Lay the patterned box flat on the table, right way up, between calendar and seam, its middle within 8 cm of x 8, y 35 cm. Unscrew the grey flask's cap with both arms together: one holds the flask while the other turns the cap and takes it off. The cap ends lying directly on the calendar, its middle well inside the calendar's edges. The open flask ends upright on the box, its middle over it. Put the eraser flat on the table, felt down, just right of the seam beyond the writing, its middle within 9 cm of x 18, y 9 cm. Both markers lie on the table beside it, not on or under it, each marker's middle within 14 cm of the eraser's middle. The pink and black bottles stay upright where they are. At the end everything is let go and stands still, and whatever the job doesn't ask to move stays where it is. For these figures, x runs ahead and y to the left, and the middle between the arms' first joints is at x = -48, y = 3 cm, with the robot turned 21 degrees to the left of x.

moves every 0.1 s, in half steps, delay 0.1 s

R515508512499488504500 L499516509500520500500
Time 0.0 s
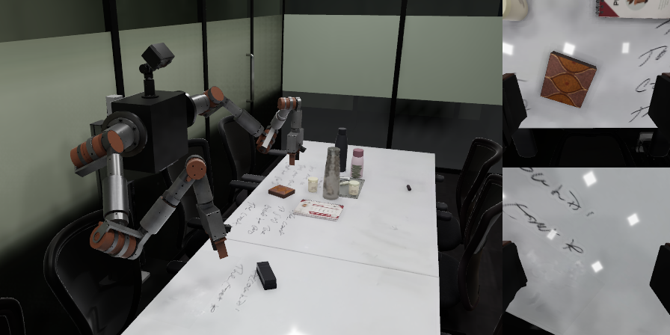C520 R476685565525596490532482407073e411668543 L550685781498600501467501406072e522662832

R529518522499474509500 L502526518499540498500
R541526532500460511500e523476498 L500532532499556498500e492470579
R547530538500450513500e532472501 L500534542499566498500e489462591
R547530538501444515500 L501528552502570499486
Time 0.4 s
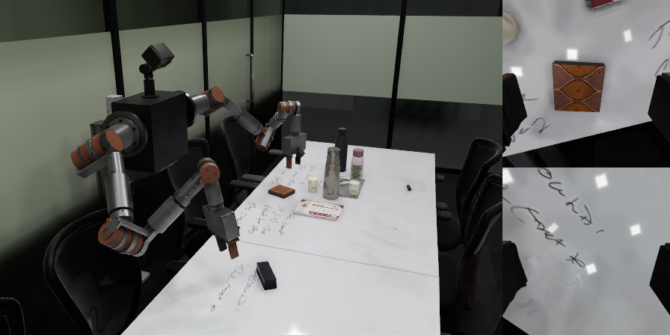C520 R483690571521598495555484418073e415666545 L549692785498600500436498424072e520660842

R549528538503444514500 L500524549502574499486
R549526536505442513500 L501524546501574497500
R548524534506442511500 L499522545499572498500
R548524534507442508500 L499522545499572498500
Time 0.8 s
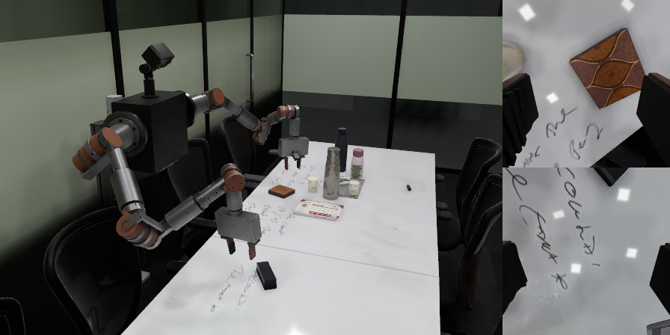C520 R494696579511599505587492451073e425662550 L549699795498600500404498472058e515656856

R549524536507442508500 L499524547501574497500
R549524538509442507500 L498526549502574499500
R552524541512442504500 L498528549502574499500
R549530538512450504500 L499532545501564497500
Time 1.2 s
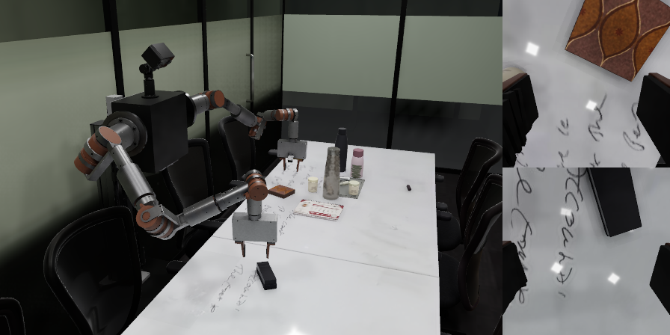C520 R505701588502599514600499495073e435658558 L548705804498600499405499531058e509651867

R542536536510458503500 L497534539502552499500
R528530524505474502500 L497528527502534499500
R514522514503486503500 L501520515500520500500
R506512504502492499500 L502508506500510500500
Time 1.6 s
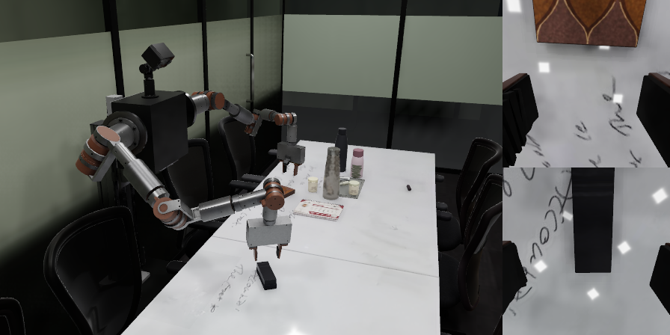C520 R513708595496598520598500522073e443655566 L547712811499600499421499562058e505649874

R499504498
R496502495 L502496499
R498502494 L502496499
R498502494 L504494499
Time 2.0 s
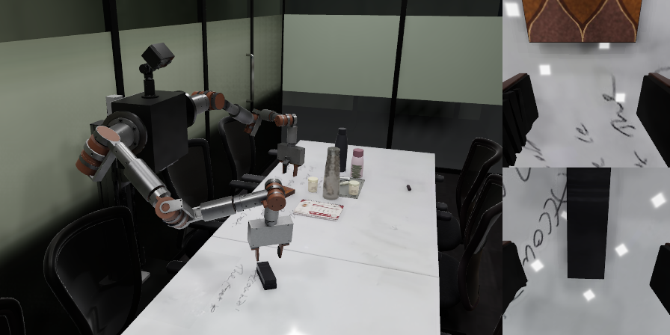C520 R514708597496598521597499524073e444655567 L547713812498600500423499564058e504649874

R499502496 L504494499
R499504496 L504496499
R499502496 L504496499
R496502495 L504494499
R496502495 L502496499
L504496499
L503494497
L503494497
L504496499
L502496499
L504494499
L504494499
L502496499
L504496499
L504496499
L503494497
L502494499
L502496499
L504496499
L504496499
R498518507500502500500 L506520498
R498538513 L506546498
R496554518501502502500 L504560499501500497500
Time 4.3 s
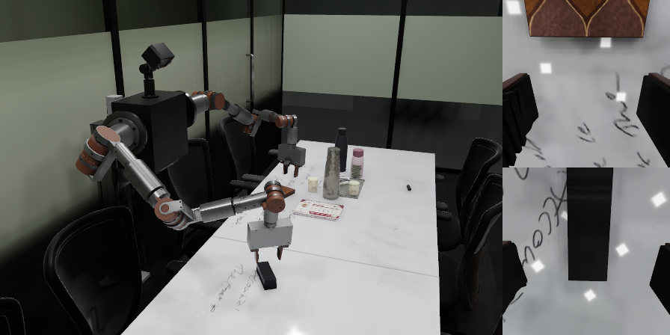C520 R514711597496598521597499523073e443657567 L549716812499600500423500563058e503650874

R493560522 L504564499
R493556517500502500500 L497546492
R495552515 L492528488
R495544510 L485514482499496498500
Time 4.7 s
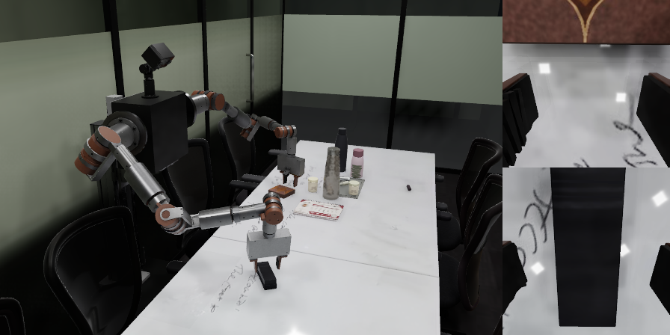C520 R513723600496598521598499522073e441662569 L548728812499600500423499563058e501656873

R496536508 L479504476499492498500
R498524507 L472498469499486498500
R498516505 L468496464500480500500
R499508503500500500460 L461496456500470500500
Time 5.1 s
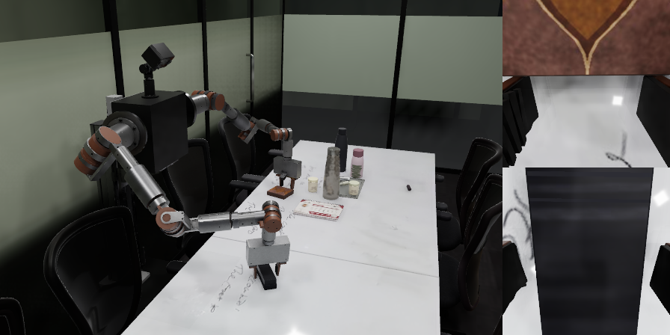C520 R513729602496598521598499521073e440665571 L542730807500600500417500556058e500661870

R498502501500500500460 L457494449500464500500
R500500500500500500460 L455494439501462502500
R500500500500500500460 L457494430501458504500
R500500500500500500460 L465494419503464501500
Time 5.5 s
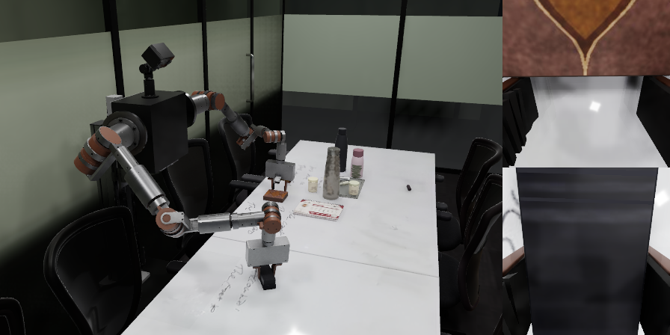C520 R513730602496598521598499522044e440665571 L532730796497600502404497529058e500670862

R500500500500500500460 L471494413504468499500
L476494407501472497500
L483494402498476494500
R500480500 L487496403498476494500
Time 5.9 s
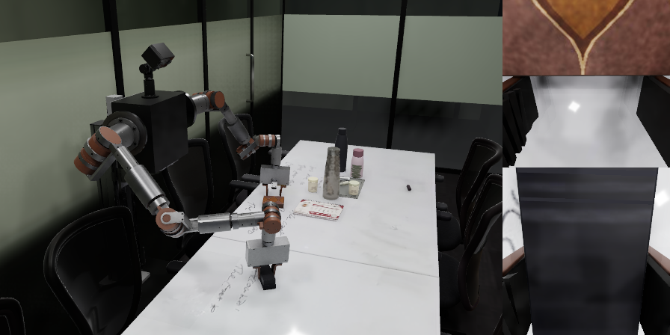C520 R513730602496598521598499522044e440665571 L525730778496600503400496505058e502681844

R502460499 L490496404496474495500
R503454501 L495494406496472495500
R502452499 L499494405497470497500
R502462499 L505494405497468497500
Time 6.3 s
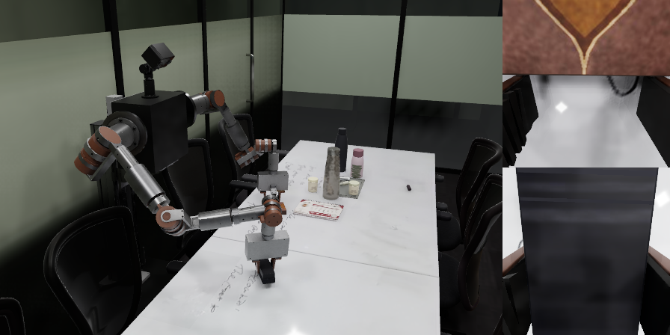C520 R512723603495598520597500522044e441663570 L523730758498600502401499483058e502687824

R502474499 L509494406499466496500
R502488499 L516494407499466498500e497502399
L521492408499466498500
L528492410499466498500
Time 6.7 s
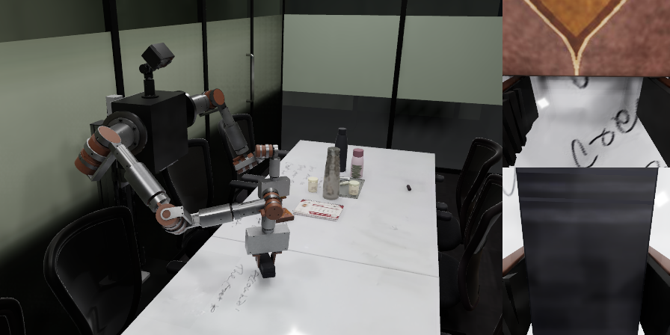C520 R512719603496598520597500522044e441662570 L524731739498600502409499458058e501689804

L532492410499470498500
L540492420499474496500
L544488425499478496500
L542490439499486498500
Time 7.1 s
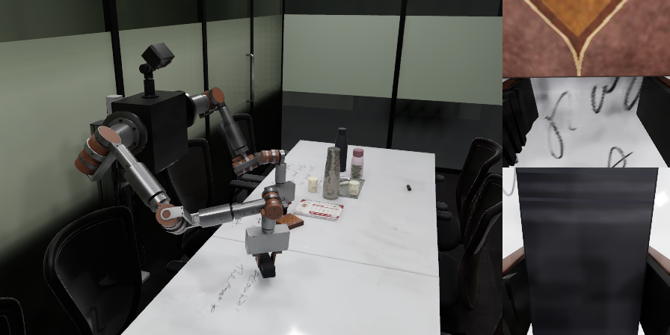C520 R512719603496598520597500522044e441662570 L530731721498600502420500440058e502684786

L543490447499490498500
L540490458
L536490464499500496500
L531492472499504498500
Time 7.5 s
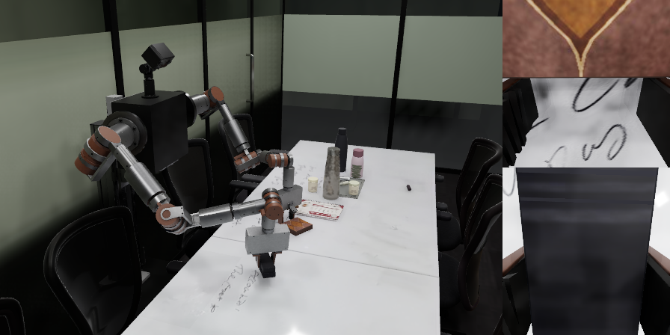C520 R512719603496598520597500522044e441662570 L538731711498600502425500434058e505677776

L526490478e523466486
L520490485e521474493
L518490491
L513492495
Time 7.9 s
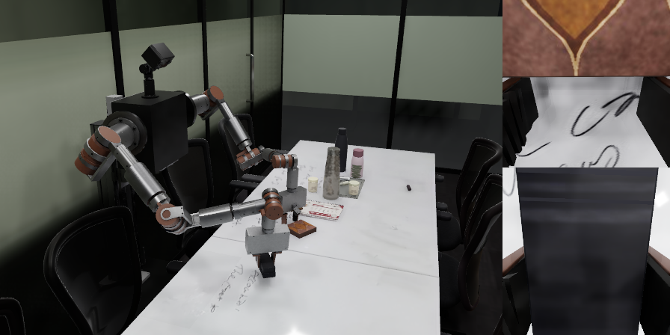C520 R512719603496598520597500522044e441662570 L541731706497600501423499436058e508672773

L508492497
L506492500
L508492499
L508492499
L508492499
L508494497
L508494497
L506492500
L506492500
L508492499
L508492499
L508492499
L508492497
L508492497
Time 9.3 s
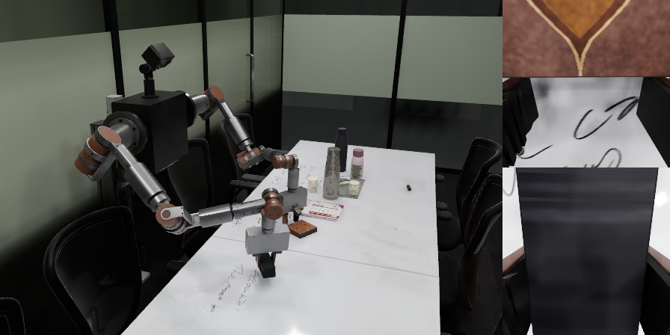C520 R512719603496598520597500522044e442662570 L542731706498600501423499436058e508671773

L504496501
L504496501
L504496499
L504496499
L504496499
L502496499
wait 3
R512498515498512501490 L505470515499504498500
R521496529496526501490 L509442531499508498500
R530500543496542501490 L520422544500512500514
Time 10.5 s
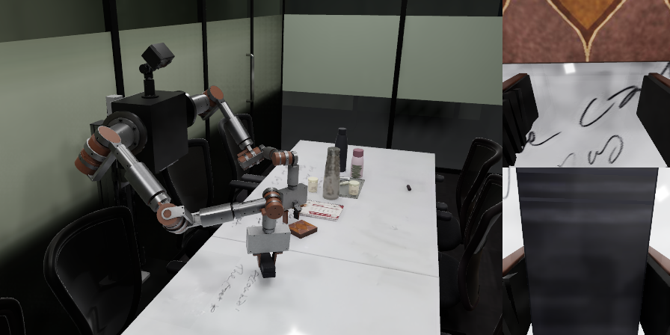C520 R513718604496598519599501515044e442662571 L542726708499600501422500438058e510670774

R539504550496556501490 L531410557500518500514
R540506554497566499490 L544408565499522498500
R538508554497572499490 L553410573499524498500
R536508555499572498490 L562412574499528498500
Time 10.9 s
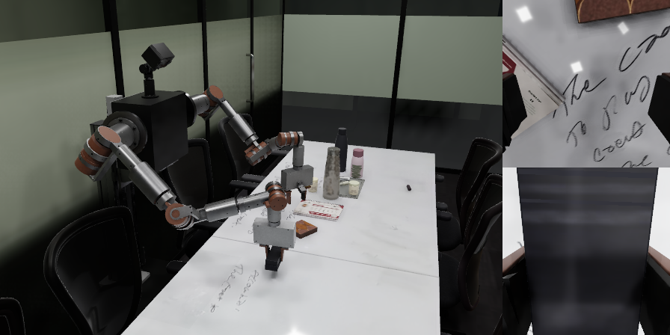C520 R522719614505599516595500468044e446663581 L549707721499600502413500450072e518664782

R539506556501574497490 L564414573499530498500
R536512555503570497490 L564416575500530500500
R538516554503564497490 L566416574500530500500
R529526547504548499490 L566416574499530498500
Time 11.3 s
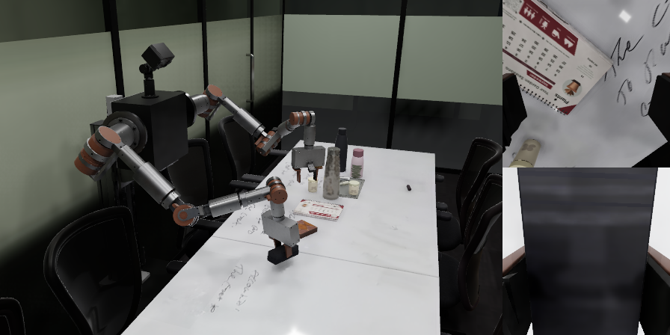C520 R531721625515598511563499422044e448666593 L563689737499600501404499473072e527652793

R523534541504532499490 L564414575499530498500e534420556
R514534527502516499490 L563416577499528498500e530420555
R505532513500504500490 L564420581499526498500
R501522504 L565434588500524500500
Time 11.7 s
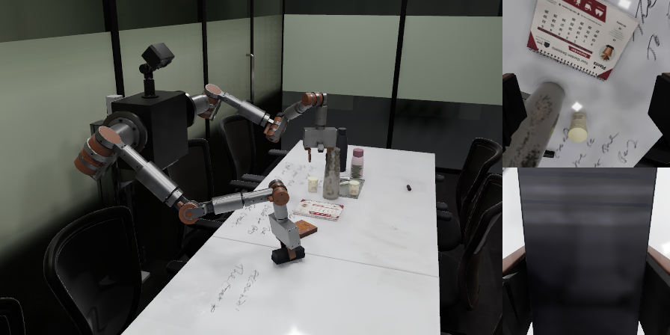C520 R536727632519598509545500411044e449667601 L577671753500600501400500497072e534637804

R498512501 L567446593500522500500
R500506500500500500529 L567466595500516500500
R500502500500500500529 L565480596500510500500
R500500500500500500522 L554490581
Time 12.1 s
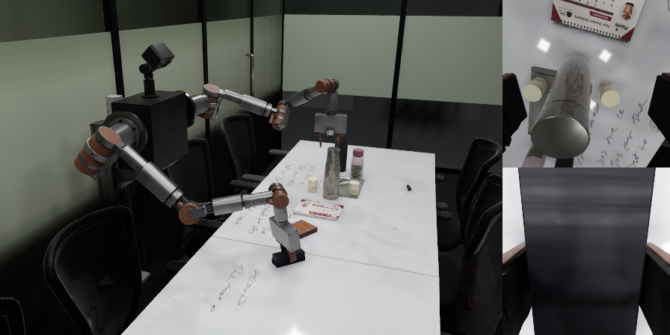C520 R536730632519598509544500410061e449668602 L591662773499600500401499513072e537624814

L542494566
R495474498 L528496543e499492503
R490446497 L517498526e501500496
R490428497 L508500510
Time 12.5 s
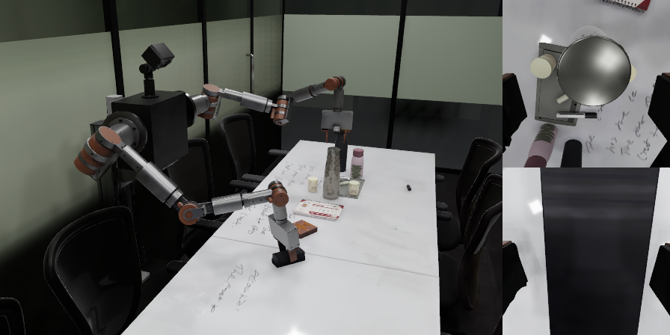C520 R535726633519598509545500411072e449667601 L600661786500600501401500513072e537620817

R489418493
R494438494
R496458495
R497480497
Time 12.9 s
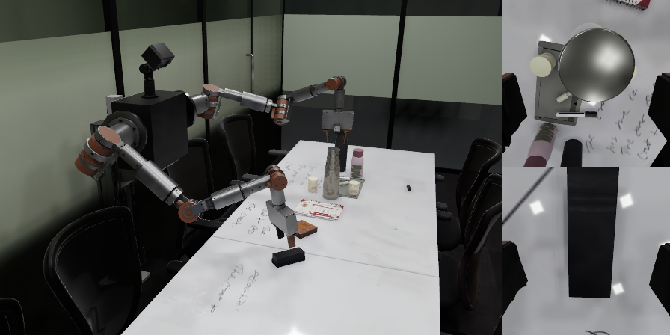C520 R533712632519598509545500411072e450665599 L600661787499600501401499513072e537619817

Le500508494
Le500508494
hold
hold
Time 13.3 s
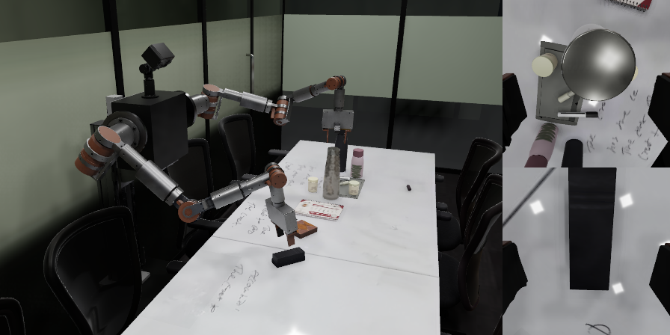C520 R532711632519598509545500411072e450664598 L600661787500600500401500513072e537620816

hold
L493516498
L488530496
L489538498
L491542499
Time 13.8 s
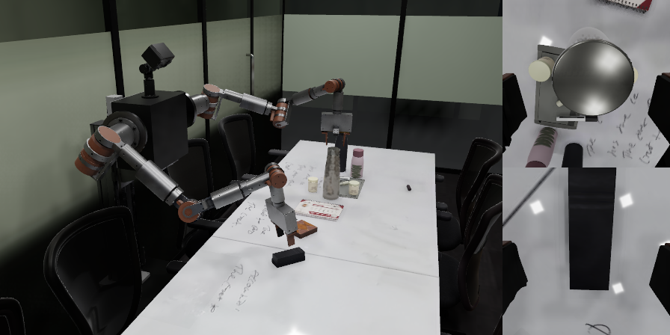C520 R532711632519598509545500411072e450664598 L599665786500600500401500514072e537624817

L496536499
L498530501
L500522500
L500514500
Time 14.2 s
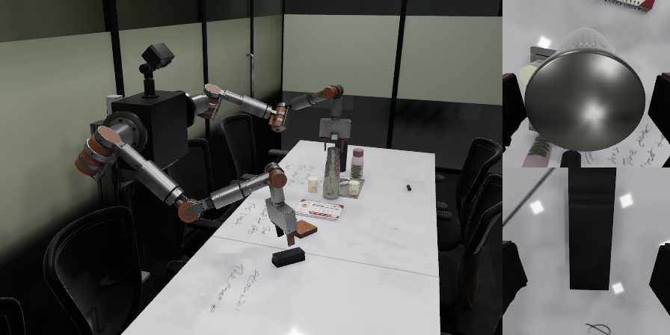C520 R532711632519598509545500411072e450664598 L598672785500600501401499514072e536630819

L501506502500502500460e498514494
L500502500500502500460e498510494
L499502498500500500460
L500500500500500500460
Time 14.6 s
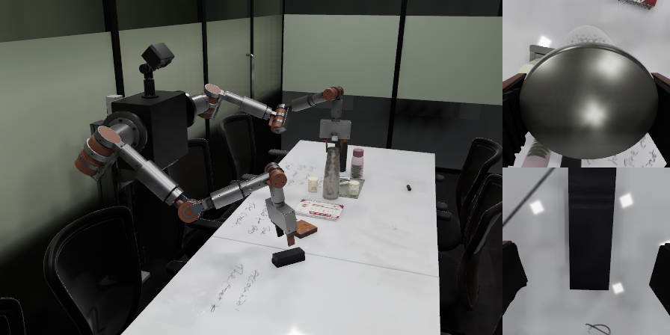C520 R532711632519598509545500411072e450664598 L598673786500600501401500514059e536631818

L500500500500500500460
L500486500
L500472500
L500466500
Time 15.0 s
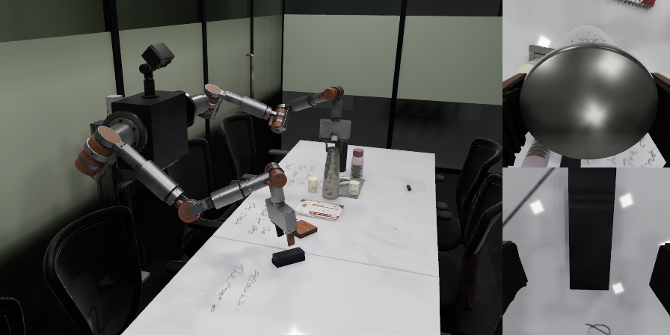C520 R532711632519598509545500411072e450664598 L598672786499600501401499514059e536630818

L500464500
L502472499
L502480499
L500490500
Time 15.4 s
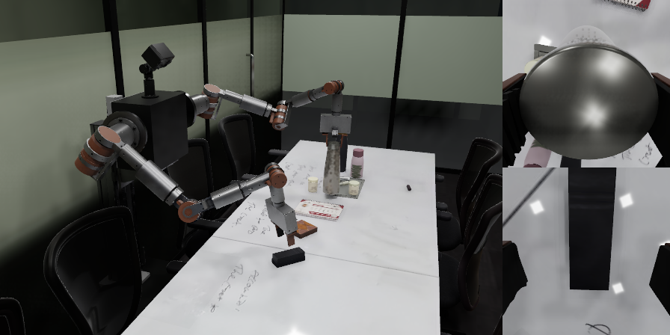C520 R532711632519598509545500411072e450664598 L598665786500600501401500514059e536626817

hold
hold
hold
R501480504499482490500 L491500482
R503460508497464480500 L482498466
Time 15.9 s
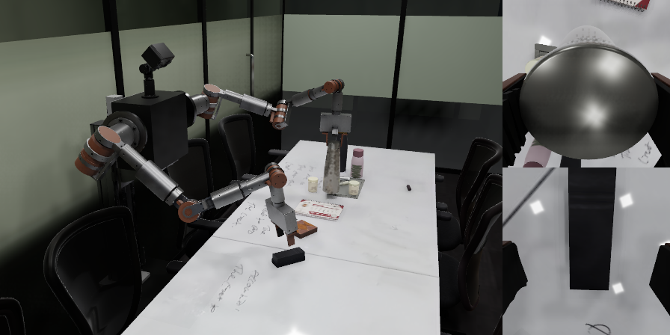C520 R532710632520597510547499412072e450665597 L598665786500600501401500514059e536626816

R501452515493450473500 L473498446500506500490
R499448522490442465500 L465498430500508500490
R499456532487440462500 L457500413500512500490
R499466539482438460500 L451502403500516500490
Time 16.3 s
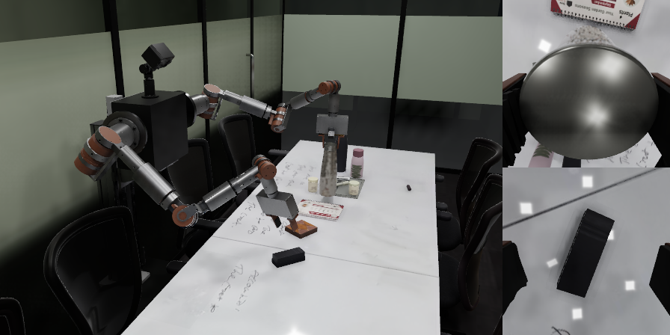C520 R533698636538591516575480437072e446667589 L591664773500600501402499518059e536629810

R496476544477440459500 L449502397500518500490
R497482546475442458500 L447502398500520500490
R495490546472446457500 L447500398500520500490
R497492546470448456500 L446500394498520501490
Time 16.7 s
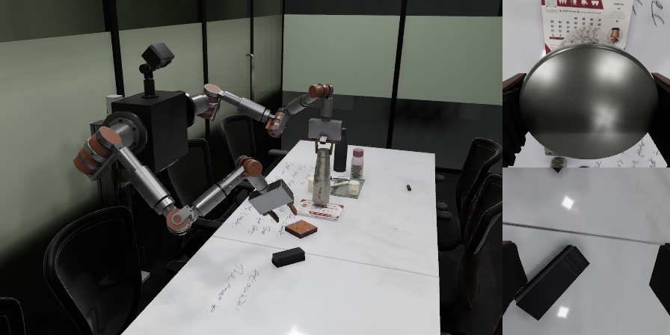C520 R533692646558578523582445482072e441670582 L580665751500600501405499532059e535632798

R495492546465450455500 L447498396499522498490
R494492542463454454500 L447498396500522500490
R492490545460456453500 L449498397500518500490
R492488543458460453500 L450498399500518500490
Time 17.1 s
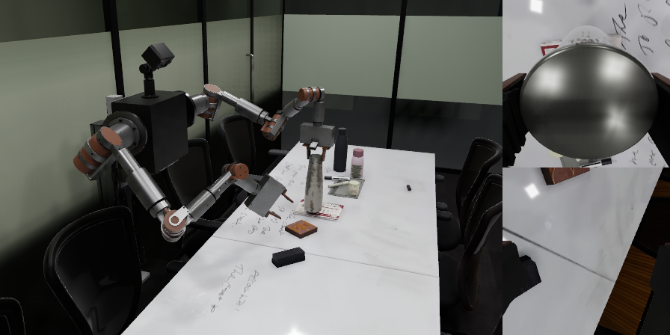C520 R532690657574561528555421528072e437672576 L568664729500600501411499546059e531631783

R490484544456464452500 L449498403500516500490
R488484544453466451500 L451498409500512500490
R485482543451470450500 L457500420500510500490
R484480544451474450500 L462500428500506500490
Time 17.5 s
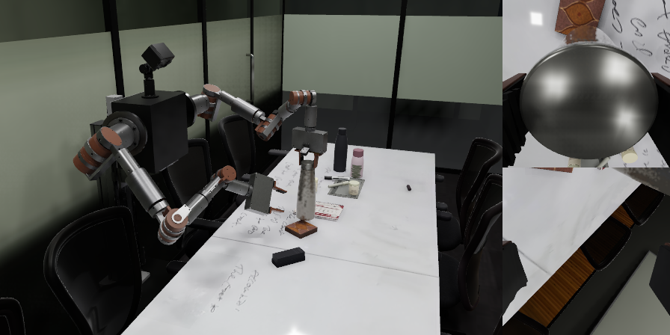C520 R531686665586540531511426566072e435673574 L558664708500600500417499555059e526627768

R482480546448480448500 L472500444
R481478549448482448500 L475502454
R486476556449486450500 L482506468
R495474557447490451500 L488510479
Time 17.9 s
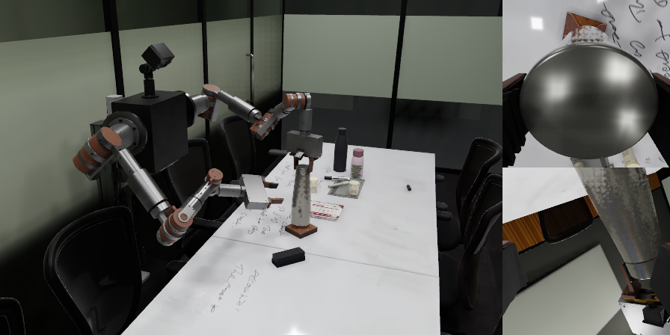C520 R527681675593517533475461589072e434675578 L552665697500600501418499557059e521624759

R507480555456494460500 L493512487e488512485
R517486547468496469500 L496514495e492514490
R519488531483498481500 L497512497
R517494517494500494500 L500506500
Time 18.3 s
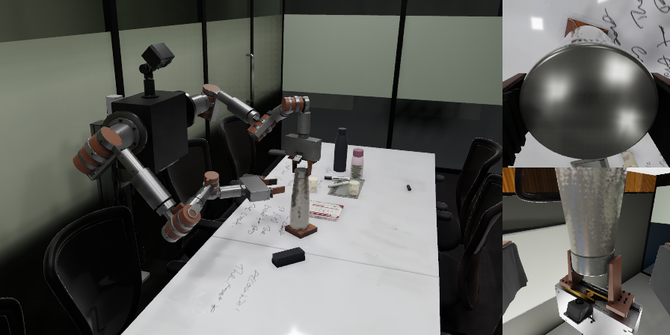C520 R529677686594501534466497594072e436677586 L551668695500600501418499557059e519626757

R509498507
hold
hold
hold
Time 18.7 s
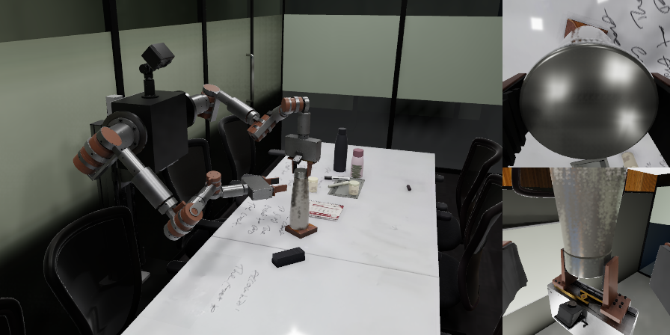C520 R531677687594500534466499594072e438676589 L550668694500600501418499557059e519626757

R518500509
R537500515
R548500517
R554498521
R552498520
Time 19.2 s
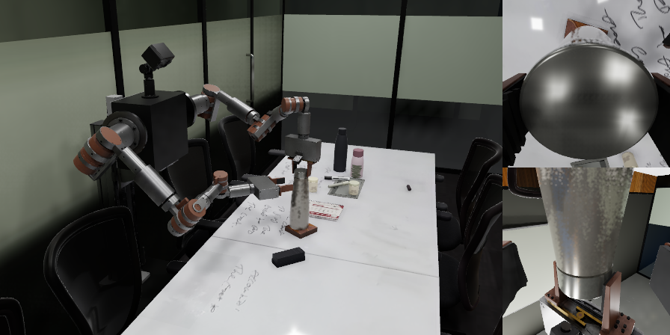C520 R539678691594500535465500594072e441674593 L550668694500600501418499557059e519626757

R546500516
R541500513
R539496514
R529498509
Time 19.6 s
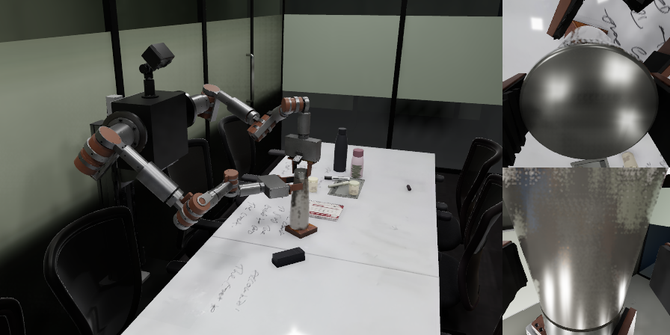C520 R548678694594500535465500594072e444672600 L550668694500600501418499557059e519626757

R517498507
R508500506500500500460
R503500501500500500460
R501498502500500500460
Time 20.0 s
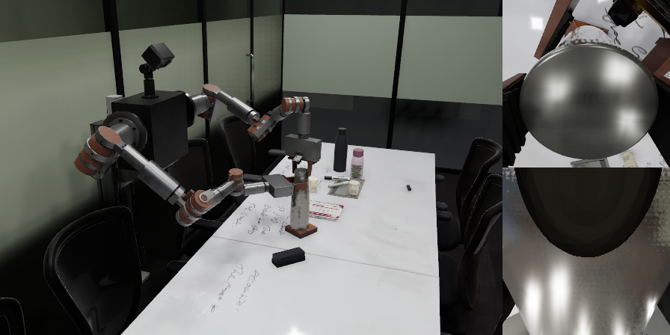C520 R552677695594500534466500594067e445671603 L551668695500600501418499557059e519626757

R500498500500500500460
R500498500500500500460
hold
L500498500500486500490
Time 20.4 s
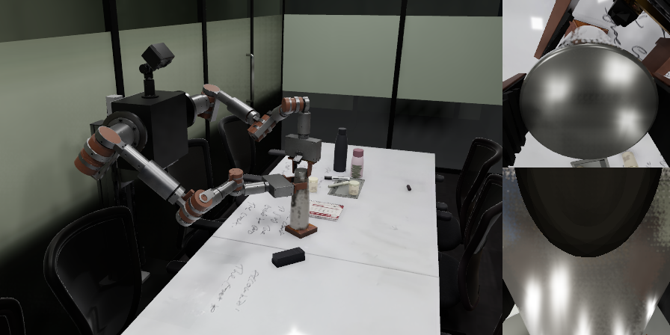C520 R552677695594500534466500594067e445670603 L551668695500600501418499557059e519626757

L500498500500470500490
L500498500500446500490
L500496500500432500490
L499498498500424500490
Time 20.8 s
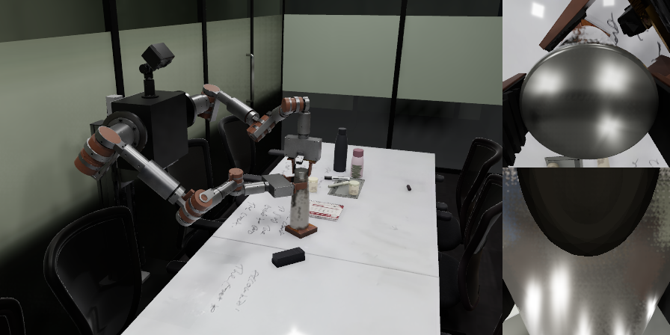C520 R552677695594500534466500594067e446670603 L551668695500600501405499531059e518626756

L499500498500420500490
L500500500500418500490
L499500498500418500490
L497498499500418500490
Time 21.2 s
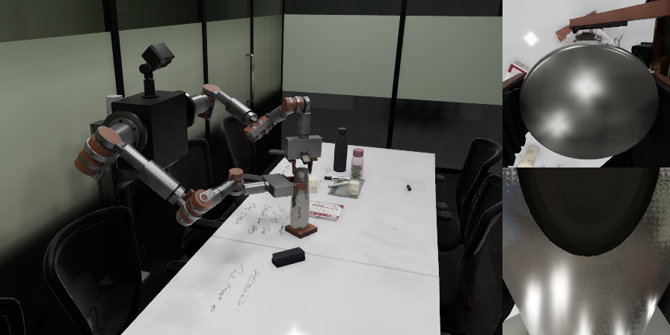C520 R552677695594500534466500594067e446670603 L551667695499600502405500467059e516627754

L498498501500418500490e500498500
L499496498500418500490e503494501
L502494499500418500490
L500494500500420500490
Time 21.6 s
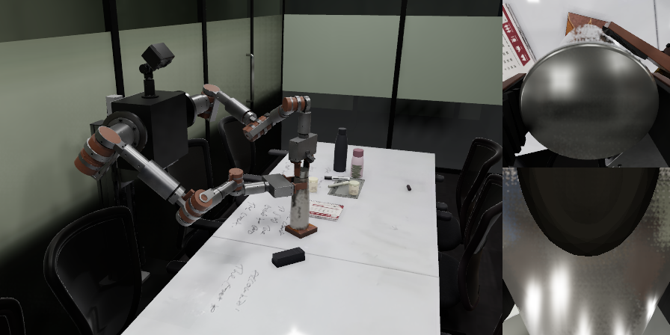C520 R552677695594501534466500594067e446670603 L551667695499600502445501416059e515627752

L498494501500420500490
L499494498500422500490
L499494498500426500490e503494503
L500494500500448500490e510494509
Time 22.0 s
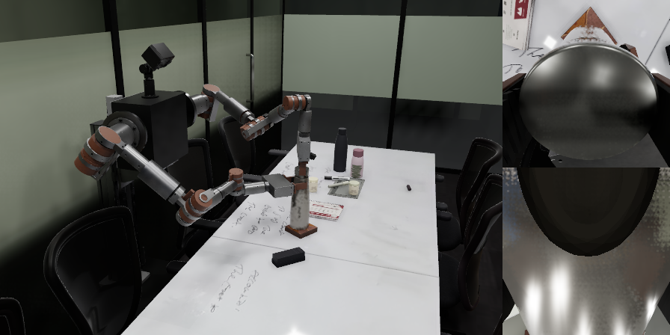C520 R552677695594501534466500594067e446670603 L550665695498600502505502400059e513627750

L503496501500470500490
L500498500500486500490
hold
hold
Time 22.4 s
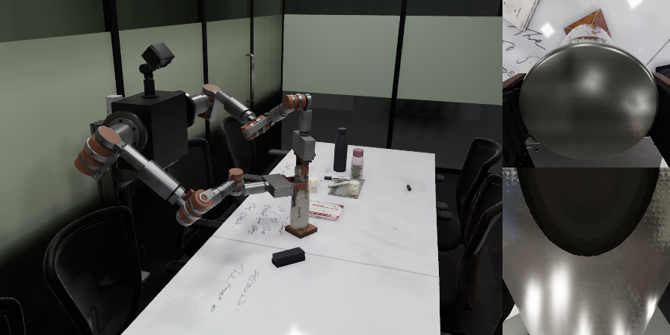C520 R552677695594501534466500594067e446670603 L550665695497600502525502403059e514626751

hold
L500488500497500499490
L500478500495498498490
L500480500497498497490
L500484500497500497490
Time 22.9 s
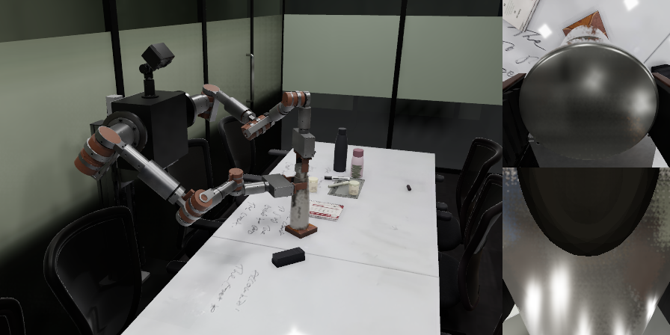C520 R552677695594501534466500594067e446670603 L550662694499600500526500403059e514626752

L512488521e524500527
L524494545e534504543
R500500500500500500514 L539490569
R500500500500500500506 L544482584
